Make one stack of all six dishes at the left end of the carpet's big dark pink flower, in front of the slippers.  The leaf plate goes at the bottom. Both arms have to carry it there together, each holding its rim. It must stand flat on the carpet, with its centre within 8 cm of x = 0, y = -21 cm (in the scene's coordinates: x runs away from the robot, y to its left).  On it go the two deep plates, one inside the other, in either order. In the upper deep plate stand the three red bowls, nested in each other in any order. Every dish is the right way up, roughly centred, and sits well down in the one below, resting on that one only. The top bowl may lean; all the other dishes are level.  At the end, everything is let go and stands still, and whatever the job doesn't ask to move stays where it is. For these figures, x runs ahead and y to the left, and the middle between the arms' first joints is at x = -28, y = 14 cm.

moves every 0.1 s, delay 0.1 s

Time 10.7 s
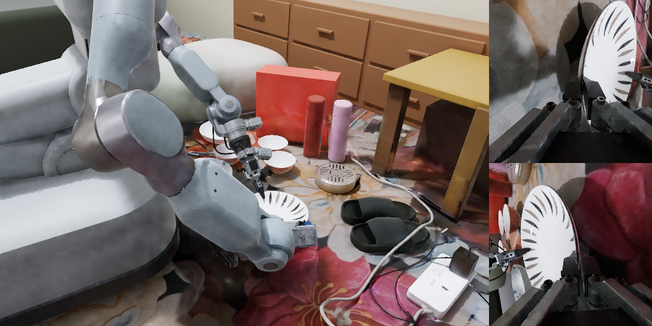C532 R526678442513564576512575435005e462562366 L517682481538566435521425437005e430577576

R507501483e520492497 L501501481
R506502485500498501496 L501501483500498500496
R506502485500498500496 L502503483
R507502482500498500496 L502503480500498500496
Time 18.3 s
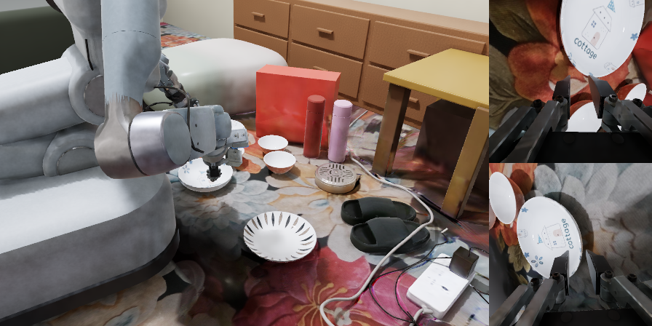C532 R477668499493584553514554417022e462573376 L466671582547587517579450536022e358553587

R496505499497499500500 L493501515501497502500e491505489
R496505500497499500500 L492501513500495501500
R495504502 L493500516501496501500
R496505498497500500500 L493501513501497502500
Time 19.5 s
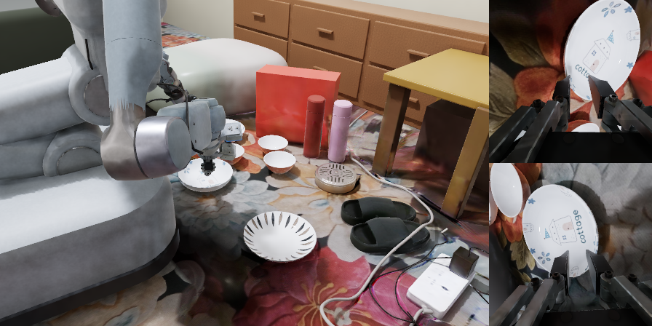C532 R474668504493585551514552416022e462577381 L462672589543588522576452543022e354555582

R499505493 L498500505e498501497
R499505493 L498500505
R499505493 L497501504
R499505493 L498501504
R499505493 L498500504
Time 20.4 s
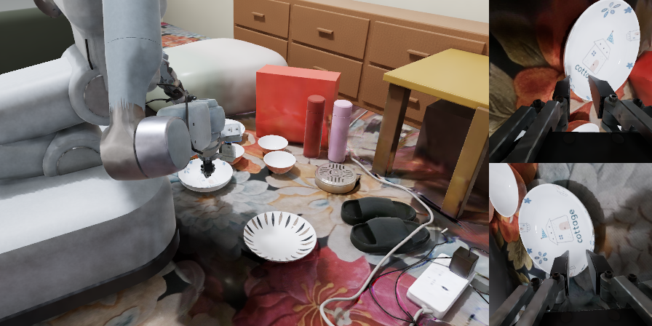C532 R473669503493586550514551415022e462577380 L462672589543588522576452543022e353556582

R500502498 L498500505
L498500504
L499501503
L499501502
hold
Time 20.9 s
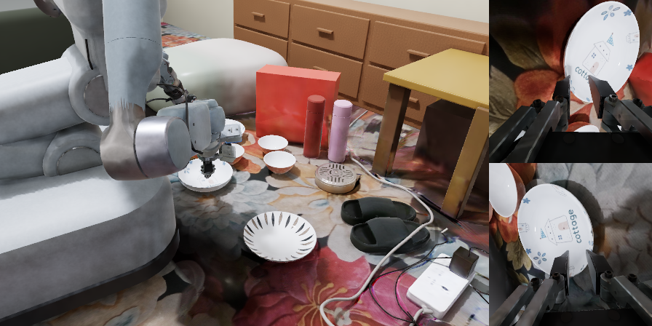C532 R474669503493586550514551415022e462577381 L461672590542588523576452543022e353556581

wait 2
R500509498 L499509501
R500517497 L498519501
R499521498 L498524500
R500518501499500501500 L499521501
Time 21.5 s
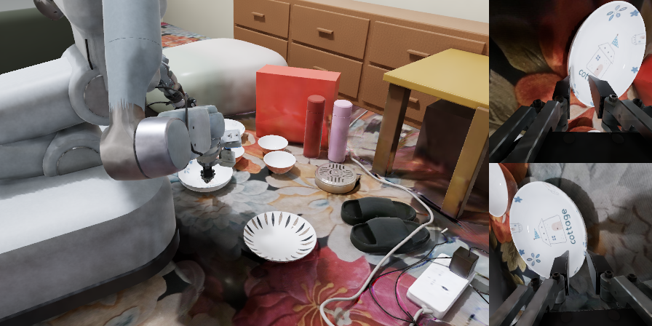C532 R473675502492586550514550415022e462577381 L461678591542588523576452543022e354559580

R500515502 L500516502e502513489
R501508502 L500509502e500508491
R500507503 L500508502
R500506506 L502508503
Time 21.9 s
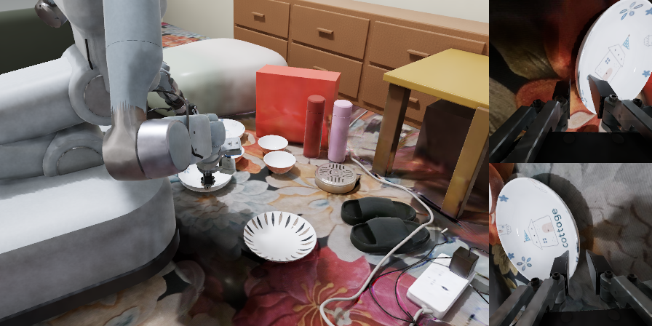C532 R473679502492587549514549414022e462579383 L461682591542588523576452543022e355563577

R500506506 L503508502
R500506505 L503507501
R501506505 L503507501
R500505506 L503507501
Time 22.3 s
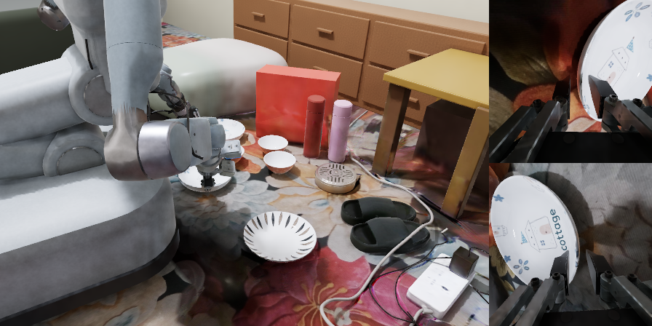C532 R473682503492587549514549414022e461580385 L463685592542588523576452543022e357565576

R500504505 L502506501
R500502504 L502503500
R501500503
R502498503
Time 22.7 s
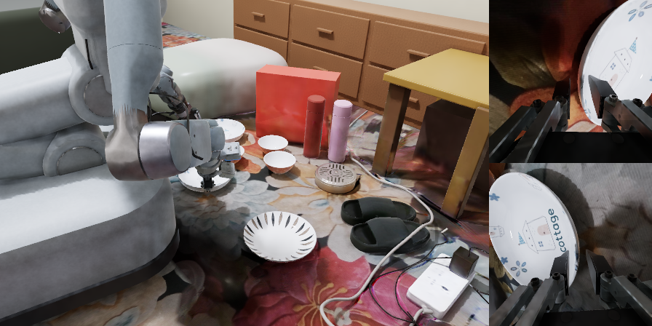C532 R472684504492587549514549414022e461581386 L463687593542588523576452543022e358566575

R501498503
R501499503
R501499503
R501498502
R501498502
R501498503
R501499502
R501499502
R501499502
R501499502
R501499502
R501499502
R501499502
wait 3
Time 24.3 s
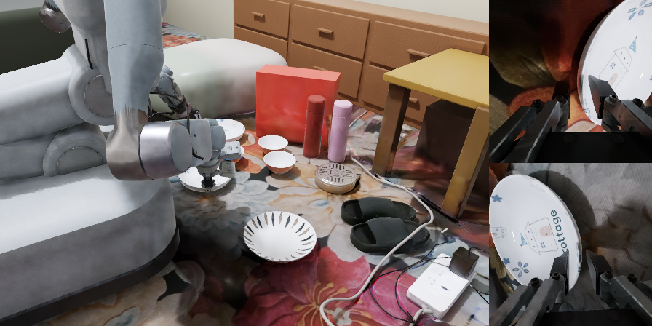C532 R473683504492587549514550414022e461581386 L463687592542588523576452543022e358566575

hold
R500500500500500500478 L500500500499500500478
R500500500500500500478 L500500500499500500478
R500500500500500500488 L499500502500500500488
L499500502
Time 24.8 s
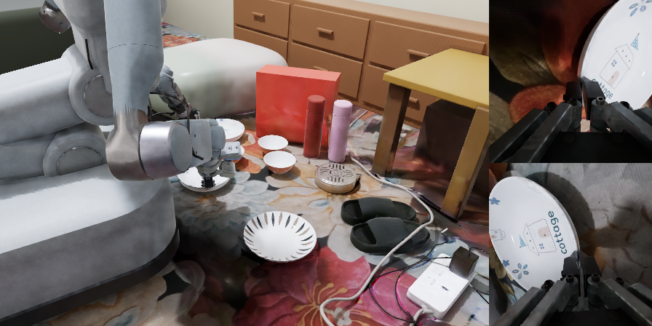C532 R473684504492587549514549414004e461581386 L463687592542588522577452543004e357566576

L499500502
L499499502
R497484496 L499484502
R495468492 L499469503
R493457491 L504456503
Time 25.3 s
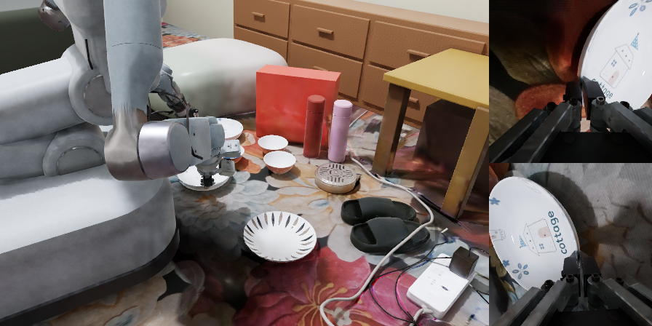C532 R472678502492587548514549414003e461579383 L462682592541589522577454544004e356563577

R493453492 L506452501
R495470497 L505469499e491488502
R498488501 L505487499e495499496
L502498499
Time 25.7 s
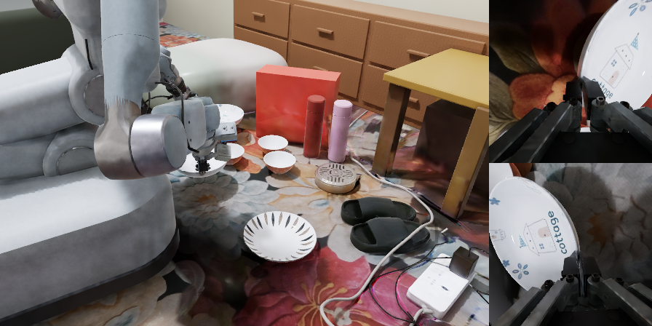C532 R470666500492587549514550414003e461575378 L463671592542588522577453543004e353557580

L502498501
L502497502
L502497502
L502497502
L502497502
L502497502
L502498501
L501498501
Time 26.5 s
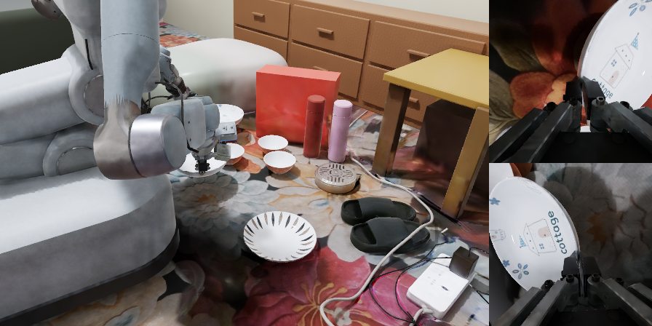C532 R470666500492587549514550414003e461574377 L463670592542588522577453543004e353557580

L501499501
hold
R509501490 L504500491500503500497
R517502480 L507500482500507500497
R523503474499501499497 L510500474500509500497
R522503475 L511499474500509500497
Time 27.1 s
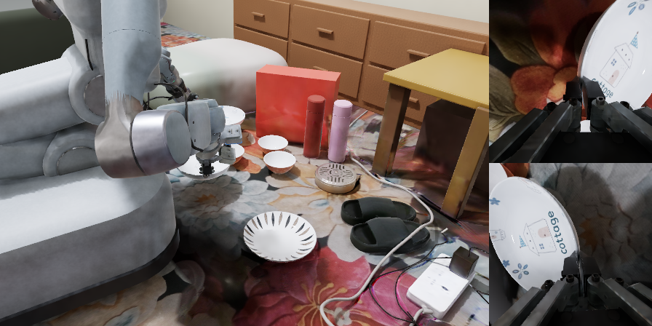C532 R476667493492587549513550414003e464570373 L464671587543588519580453537004e353557580

R521503474500501500497 L511499473500509499497
R523504473 L511499474500509499497e503507496
R522504473499501500497 L511499473499509500497
R523504473 L512499474499509500497
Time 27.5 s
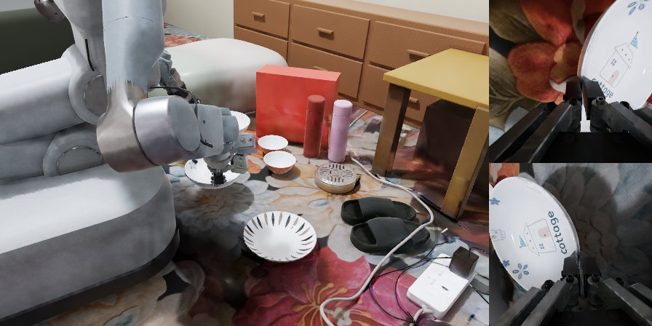C532 R484668483493587549512550414003e468563368 L468671576545588513584453526004e355559580

R522504474499501500497 L512498475500509500497
R523504472 L511499474500509500497
R522504473499501500497 L512499473500510499497
R523504472499502500497 L511499473500509500497
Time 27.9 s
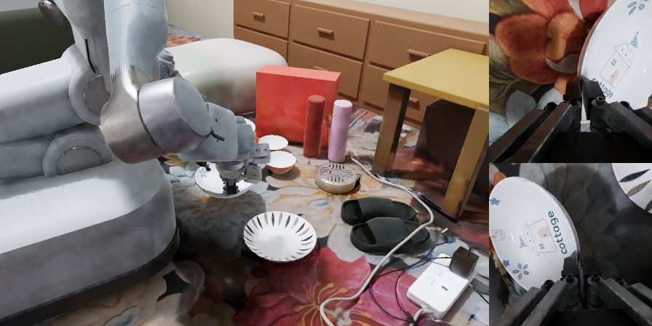C532 R493668472493587549511549414003e472555363 L472670566547588507587453514004e357562580

R523504473 L511499473500509500497
R523504472e516481494 L512498473499509499497
R524504472e517481495 L511499474499509500497e506510494
R524505472499501500497 L511499474500509500497e507512493
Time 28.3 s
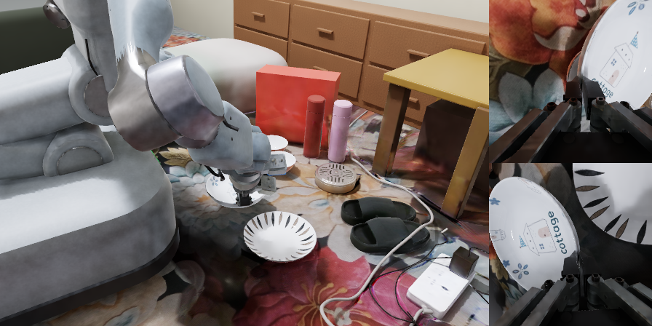C532 R502669462493587549510549413003e477549361 L475671556547588501588453502004e360565579

R523504473 L512498474500509499497
R524504472499502500497 L511498475500509500497
R525504471 L511499473499509500497
R523504471e513486499 L512498473499510500497
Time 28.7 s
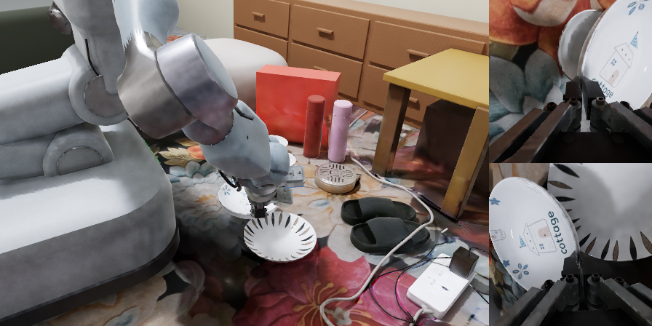C532 R510670452494587549508549413003e481543359 L479670546547588495588453490004e364569578

R524504472e514486499 L511499474500509500497
R525504472499501500497 L511500475500509500497
R524504472 L510500474500509500497
R524504471499502500497 L510500476500509500497e510512492
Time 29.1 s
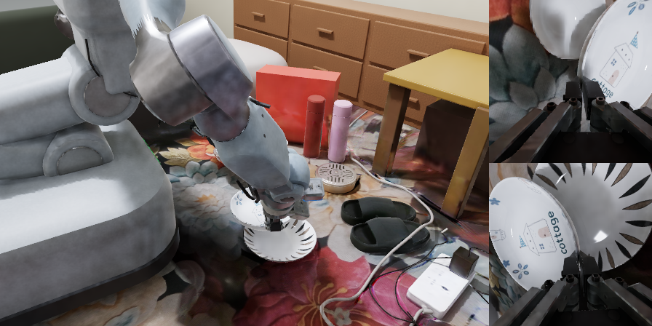C532 R519671441493587549507549413003e485539359 L483670536545589489586454478004e368572576

R517502481 L507500484500505500497e505508493
R515506485e509498503 L506500487500504500497
R513509487e509501505 L506500486500506500497
R515511482 L507499482499506500497
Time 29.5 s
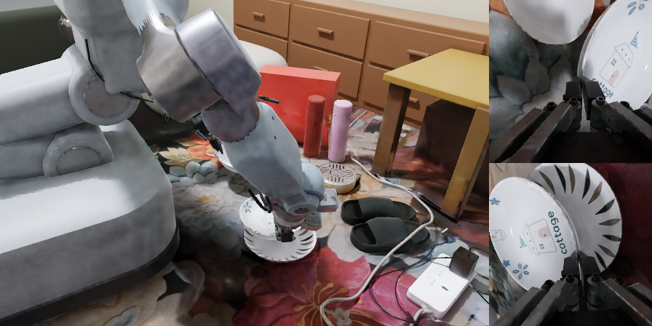C532 R525673435494587549506549413003e486538359 L485670529544589485584454471004e371575575

R509507488 L505500490
R504508496 L504500493500502500497
R501510500 L503500492500503500497
R501511499e506505505 L504499490500503500497
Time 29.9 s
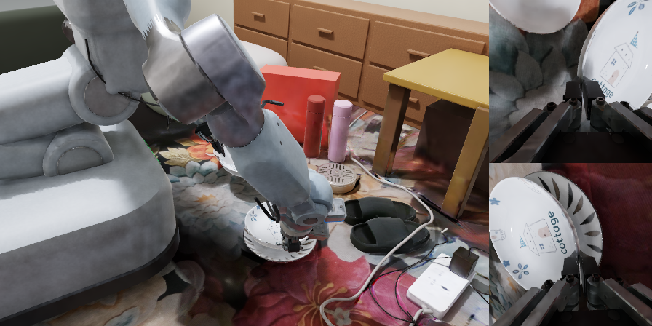C532 R527677432495588548506548413003e488540361 L486670526543589483582454467004e374577574

R502509498e509502505 L504500492500503500497
R503508497 L503500492
R504508497 L503500493500502500497
R502508499 L503499493
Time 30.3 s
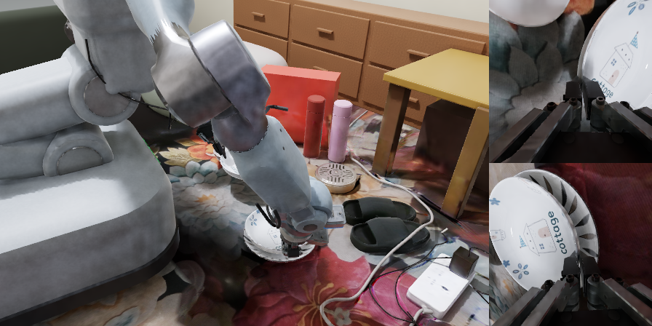C532 R527680431495588548506548412003e489542362 L487670523542589482581454465004e375578574

R501506499 L503499494500502499497
R501504498e505499502 L502500496
R501502499e506498502 L501500497
R501501498 L501500498
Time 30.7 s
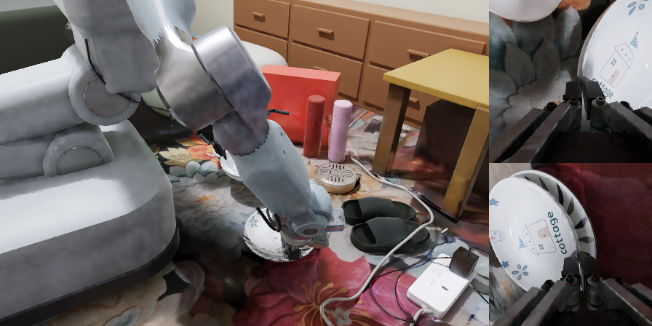C532 R527682432495587548506549413003e490543363 L487670522542589481581454463004e376578574

R501501498 L502499498
R501501498 L502499498
R501501498 L501499498
R501501498 L501500498
R501501498 L501500498
L501499498
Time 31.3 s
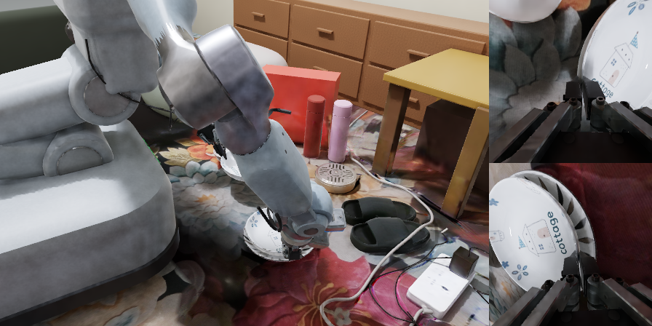C532 R528682432495588548506548413003e490543363 L488670522542589481581454463004e376578574

L501499498
L501499498
L501499498
L501499498
L501499498
L501499498
L501499498
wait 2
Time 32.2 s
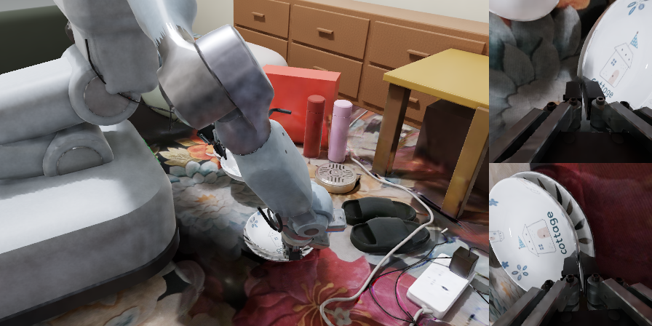C532 R528682431495588548506548413003e490543363 L488670521542588481580453463004e377579573

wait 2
R499500500500501500514 L505501488500502500497
R499500500500501500511 L510501476500505500497
R499500500500500501508 L512501469500506501497
L512502471500506501497
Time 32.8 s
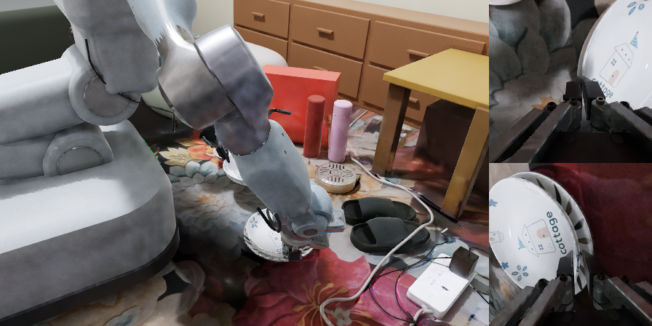C532 R527682431494588548505548412013e491543363 L491670513541589479578454459004e381582570

Re506495501 L513502470500506500497
Re507495501 L512504471501506500497
R501486491 L511504471500506501497
R502473484 L510503473500506501497e516512481
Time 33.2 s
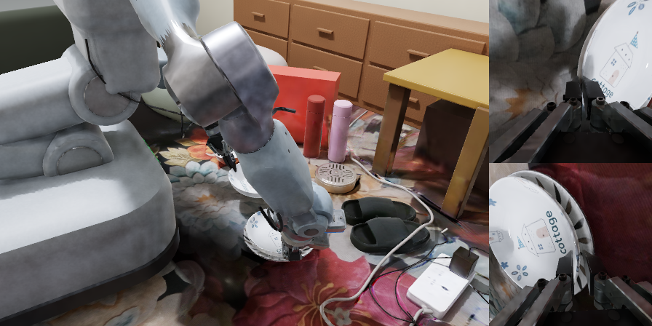C532 R528680431494587548505548413013e492540363 L497670500539588475574453452004e388587565

R502478486 L507503484501504500497e509508485
R500481487 L507503481500504501497
R500478482 L508504476501505501497
R504476473 L513502468500506500497
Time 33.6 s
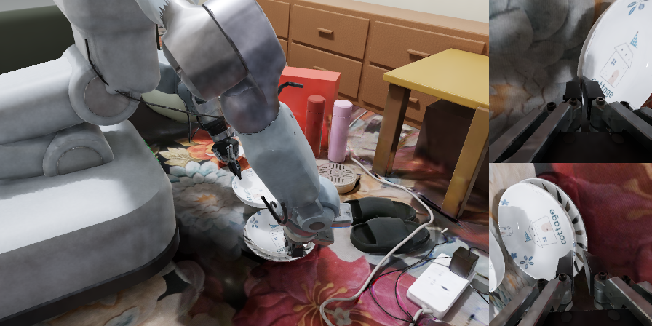C532 R529671423494588548505548413013e494530360 L501670491538588472571453447004e395590559

R503477474 L512503469500506501497
R500487485 L512504471501506501497
R499497495 L512503471501507500497
R497500502 L511504471500507500497
